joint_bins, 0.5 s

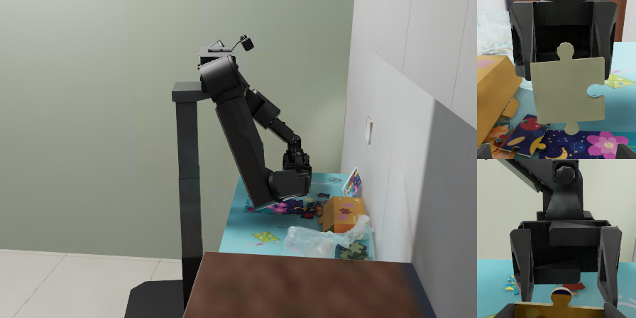R joints -21 22 61 -81 -21 31 -19, 420 81 154, 12 99 1, 99 -12 0, 45. L joints 35 -40 -73 64 2 -50 65, 436 141 124, -12 -99 1, -99 12 0, 63. Torso joints 20. Base. Camera 57 -1615 811, 7 94 -34, 100 -8 0

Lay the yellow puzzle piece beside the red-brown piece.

128 128 128 129 128 128 128 106 128 128 128 128 128 128 128 164 128 128 128 128
